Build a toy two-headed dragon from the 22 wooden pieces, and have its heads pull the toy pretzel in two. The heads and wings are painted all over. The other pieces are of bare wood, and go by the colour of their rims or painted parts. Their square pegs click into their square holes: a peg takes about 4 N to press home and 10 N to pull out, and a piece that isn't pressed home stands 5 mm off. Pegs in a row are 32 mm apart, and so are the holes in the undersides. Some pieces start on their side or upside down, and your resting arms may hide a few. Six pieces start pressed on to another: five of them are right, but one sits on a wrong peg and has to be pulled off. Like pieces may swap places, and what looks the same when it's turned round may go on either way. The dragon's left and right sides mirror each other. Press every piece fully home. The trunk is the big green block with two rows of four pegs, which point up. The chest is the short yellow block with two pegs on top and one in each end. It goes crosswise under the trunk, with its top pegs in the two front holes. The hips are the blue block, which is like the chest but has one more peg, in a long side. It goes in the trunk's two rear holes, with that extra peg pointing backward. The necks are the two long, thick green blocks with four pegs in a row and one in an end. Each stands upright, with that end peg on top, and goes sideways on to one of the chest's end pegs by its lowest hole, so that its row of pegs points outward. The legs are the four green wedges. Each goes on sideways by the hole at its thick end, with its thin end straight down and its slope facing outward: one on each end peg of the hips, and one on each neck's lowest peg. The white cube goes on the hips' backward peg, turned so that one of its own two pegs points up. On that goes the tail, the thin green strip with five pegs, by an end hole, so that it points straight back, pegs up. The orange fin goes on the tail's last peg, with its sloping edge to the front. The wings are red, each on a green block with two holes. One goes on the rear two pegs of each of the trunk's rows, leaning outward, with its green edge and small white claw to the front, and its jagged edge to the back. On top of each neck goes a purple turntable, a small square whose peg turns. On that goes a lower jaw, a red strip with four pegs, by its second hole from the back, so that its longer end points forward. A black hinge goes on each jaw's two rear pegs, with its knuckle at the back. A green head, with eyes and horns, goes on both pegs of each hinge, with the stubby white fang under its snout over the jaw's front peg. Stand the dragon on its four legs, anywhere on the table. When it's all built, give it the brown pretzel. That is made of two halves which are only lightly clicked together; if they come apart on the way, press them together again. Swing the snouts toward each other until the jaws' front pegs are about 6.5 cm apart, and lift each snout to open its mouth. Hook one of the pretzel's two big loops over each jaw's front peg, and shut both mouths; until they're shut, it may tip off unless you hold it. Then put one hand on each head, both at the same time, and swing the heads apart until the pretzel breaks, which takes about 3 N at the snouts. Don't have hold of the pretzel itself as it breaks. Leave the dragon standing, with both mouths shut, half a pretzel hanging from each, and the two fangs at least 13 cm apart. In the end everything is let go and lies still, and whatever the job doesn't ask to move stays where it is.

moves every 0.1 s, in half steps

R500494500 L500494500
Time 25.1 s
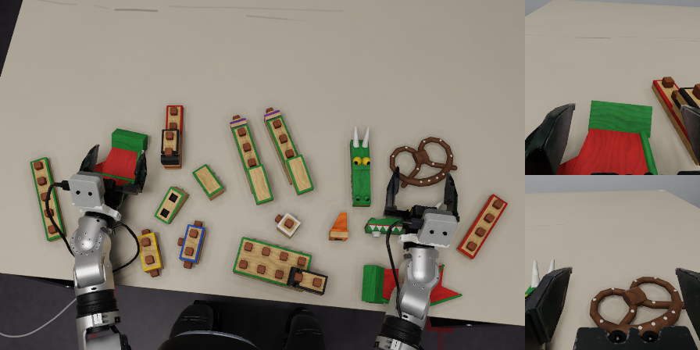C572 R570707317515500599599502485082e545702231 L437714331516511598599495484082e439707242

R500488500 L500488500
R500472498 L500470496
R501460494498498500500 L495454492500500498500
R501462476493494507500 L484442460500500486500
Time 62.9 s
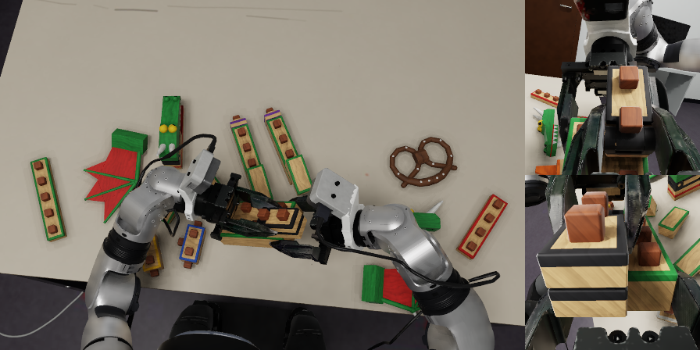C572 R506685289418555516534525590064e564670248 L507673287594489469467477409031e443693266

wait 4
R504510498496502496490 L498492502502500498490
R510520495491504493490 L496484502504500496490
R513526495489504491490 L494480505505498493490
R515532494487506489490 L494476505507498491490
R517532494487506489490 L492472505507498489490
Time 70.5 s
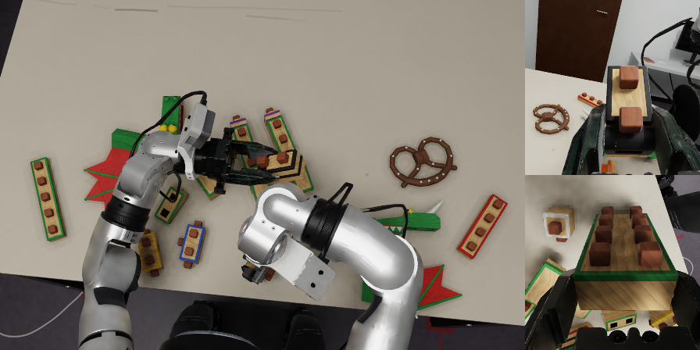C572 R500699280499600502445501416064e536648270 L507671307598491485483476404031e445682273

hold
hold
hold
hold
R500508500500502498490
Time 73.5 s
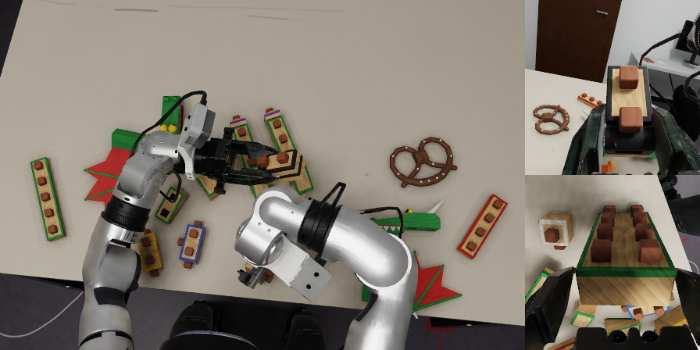C572 R500703280501600502443502418077e535650270 L508671307598491485483477404031e445682273

R500458498498502502500 L500500500502498500490
R500454498499504506500 L498502500506496501490
R500460498497508508500 L496506500510494501490
R498458504498520518500 L488516499523482504490
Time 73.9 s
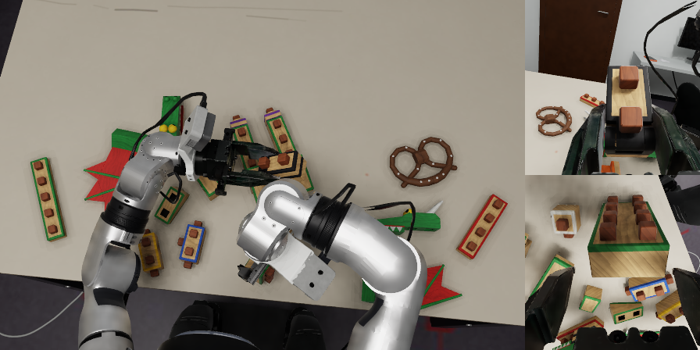C572 R501695281498600503440502420077e537645268 L508671306599492486485481403031e444683272

R493454511499532528500 L480520498535472504490
R490452517500544540491 L473520495547464507490
R482452516501546546491 L475514495553460506490
R480454518499548548487 L473510495555456508490
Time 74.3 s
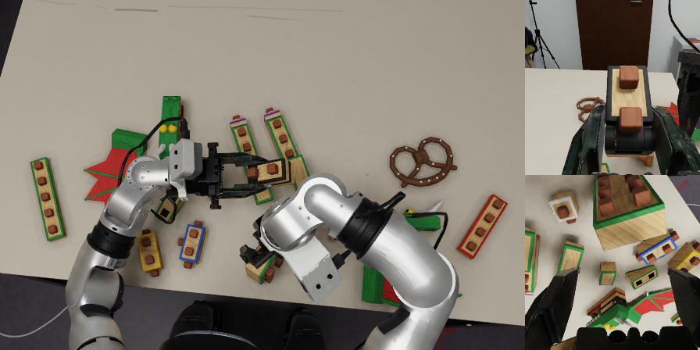C572 R500687284478597508422487439068e545642265 L503676305600498505506505400031e437689265

R478456518497548547491 L471508495555456508490
R478456518493550547487 L469504495555454510490
R480456518491550547491 L469502495553454510490
R480458520489550545489 L469498495554452512490
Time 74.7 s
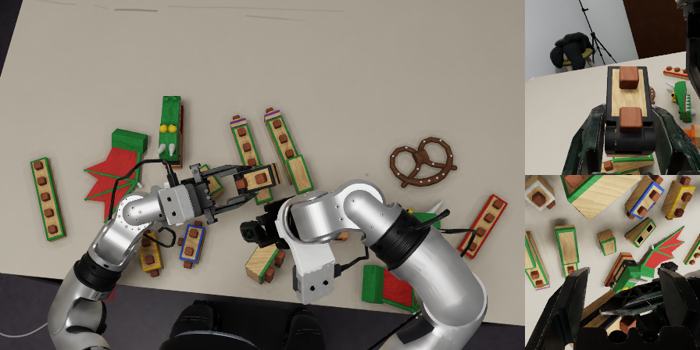C572 R498680288457589516413464465052e552643260 L499678304595499531530536412031e430694256

R480458520487552546492 L467498495552452513490
R484462522487552546500 L467496493552452513490
R488464521487554546500 L469496491551454511490
R492468523489552545500 L471496489553454510490
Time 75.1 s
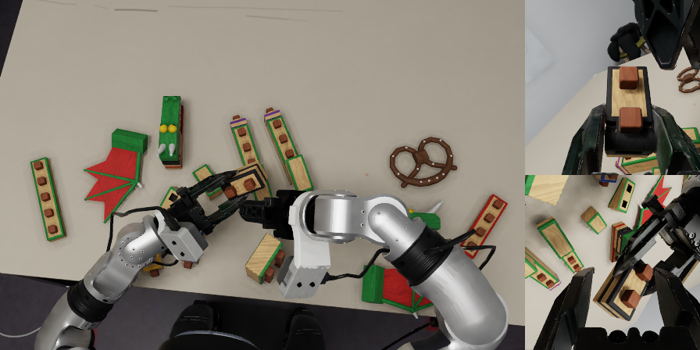C572 R497675292444579525418444492046e557644256 L494678304585493552546559433031e426696248

R497470525491554547500 L470500487555456508490
R499478526493550545500 L476502482551460509490
R497482526495548543500 L478502480549464507490
R490492519497530528500 L488502485533476505490
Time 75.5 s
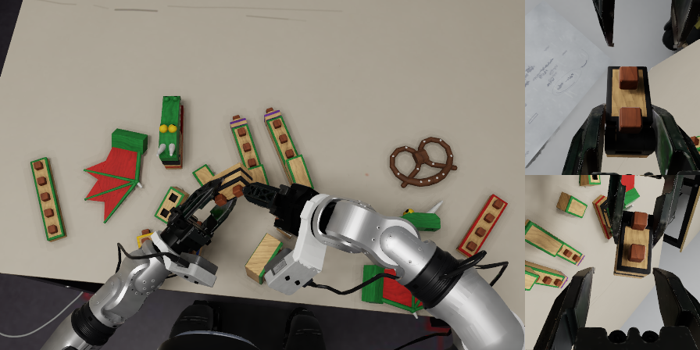C572 R497671297435563542439424521046e562645251 L489677302569475568556578471031e425699240

R487498513500516514500 L495506490516488502490
R489500507501504506500 L499508494
R494502503 L500510496
L500512496
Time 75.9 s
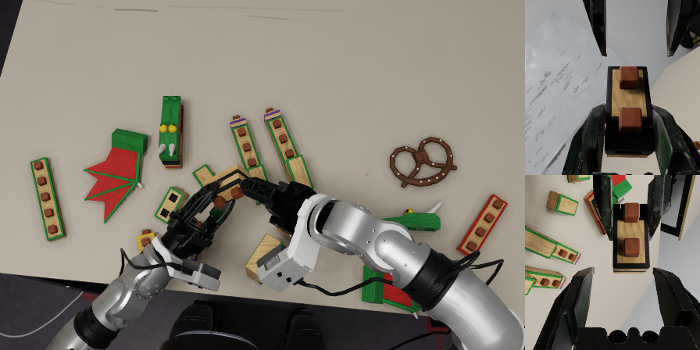C572 R496671298434561545443421523046e562645251 L489676301567472569557579478031e426699239

L500512496
L500510498
L500504498
hold
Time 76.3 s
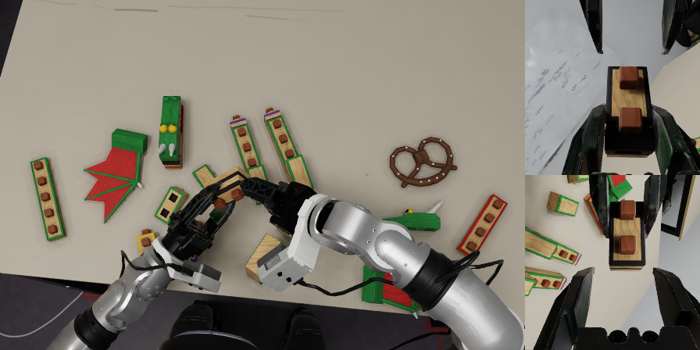C572 R496671298434561545443421524046e562646251 L489677301567473569557579477031e426699239

hold
hold
hold
R487506509
R476514519500498502500
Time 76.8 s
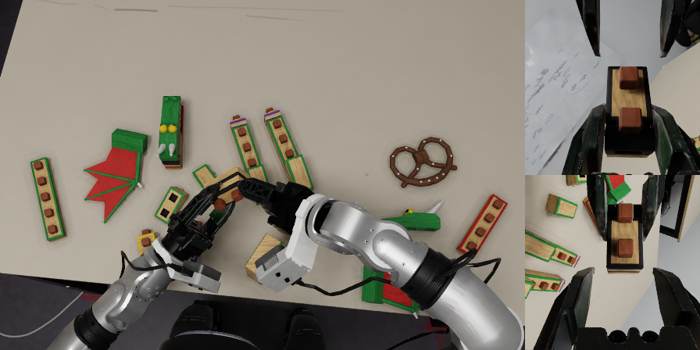C572 R494671298433560543443421523046e561646252 L489677301567473569557579477031e426699238

R480514520
R490516521
R492514517
R490516515
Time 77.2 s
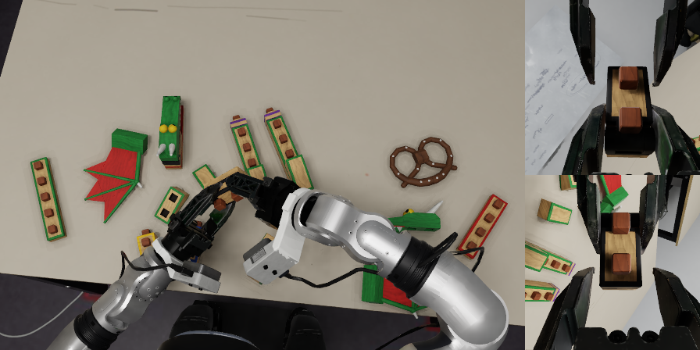C572 R491674301432560543444420522046e558647256 L489677301567473569557579477031e426699238

R496512515
R495510513
R495510513
R493512513
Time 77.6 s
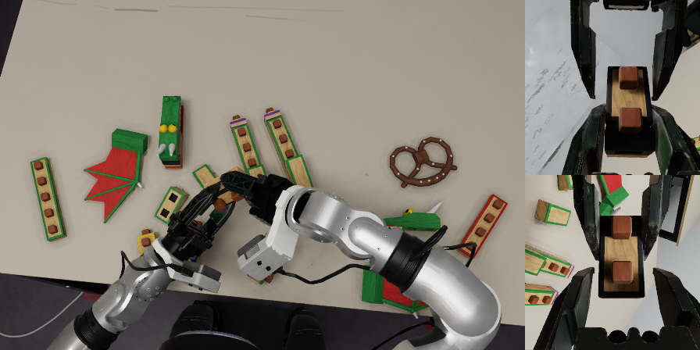C572 R489675302432560543444420522046e557648257 L489677301567473569557579477031e426699238

R495510511
R497508510
R501504508
R503502506
